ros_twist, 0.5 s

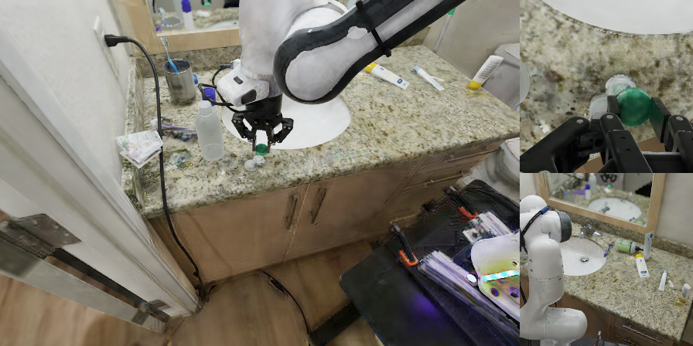R 502 333 60, -1 0 -100, -65 -76 0, 32. Camera 144 570 509, 51 -34 -79, -52 -86 3

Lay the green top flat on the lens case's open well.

twist: {linear: {x: 0.003, y: 0.003, z: -0.036}, angular: {x: 0.00, y: 0.00, z: 0.00}}
gripper: {position: 0.000}
